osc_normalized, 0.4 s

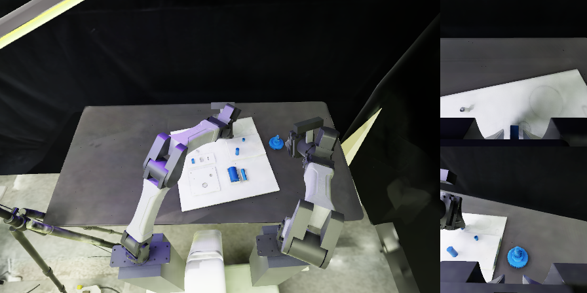R 325 -311 140, 87 23 -43, 26 -97 0, 26. L 466 -66 34, 70 -3 -71, -5 -100 -1, 28. Camera -196 -26 926, 56 -2 -83, -6 -100 -2

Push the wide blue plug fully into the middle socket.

[0.000, 0.000, 0.000, 0.000, 0.000, 0.000, 0.29, -0.001, 0.000, 0.000, 0.000, 0.000, 0.000, 0.19]
